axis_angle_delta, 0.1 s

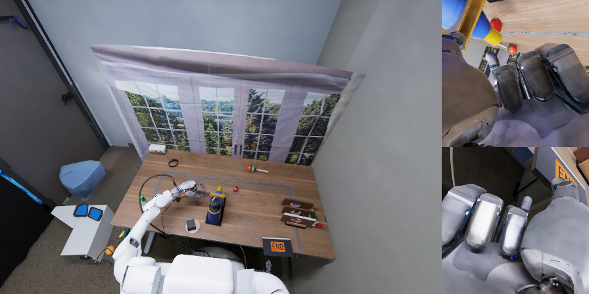R 194 -338 8, 99 -13 1, -1 2 100, 37, tips -48 -145 227, -43 -191 227, -17 -148 123, 4 -150 118, 19 -160 112. L 553 86 148, -11 -76 -64, 99 -14 -1, 34, tips -70 138 224, -70 182 224, -34 144 124, -13 145 122, 3 152 113. Camera -98 -29 1280, 69 1 -72, 5 -100 4

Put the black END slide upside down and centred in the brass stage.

right position: 0.6 -0.6 -0.2; rotation: 0.46 0.22 -0.86 2.4; gripper: 3.9; thumb: 0.0 -0.1 0.0; index: 0.0 0.0 0.0; little: 0.0 0.0 0.0
left position: 0.0 0.0 0.0; rotation: -0.05 0.61 -0.79 0.1; gripper: 3.6; thumb: 0.0 0.0 0.0; index: 0.0 -0.1 0.0; middle: 0.0 0.0 0.0
